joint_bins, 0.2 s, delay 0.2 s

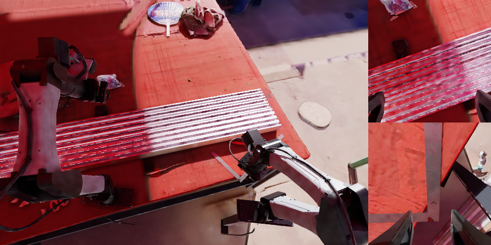R joints 24 70 34 -54 0 67, 148 -245 40, 0 -1 -100, -67 -74 1, 43. L joints 13 77 98 -84 7 11, 277 351 315, 47 -2 -89, 0 -100 2, 98. Camera -104 15 839, 50 3 -87, 10 -100 2

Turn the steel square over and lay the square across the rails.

127 131 125 133 129 129 112 128 128 128 128 128 128 255
